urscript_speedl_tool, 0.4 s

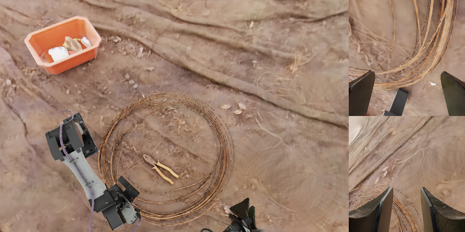R 273 1121 91, 73 2 68, 55 57 -61, 36. L -227 1259 161, 23 95 20, -63 30 -72, 86. Camera 1381, 0 93 36, 100 0 0

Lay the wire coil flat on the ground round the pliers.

speedl(in_tool([0.000, 0.000, 0.000, 0.00, 0.00, 0.00]), a=5) # right
rq_move(152) # right
speedl(in_tool([0.003, -0.002, -0.009, 0.00, 0.00, 0.00]), a=5) # left
rq_move(0) # left
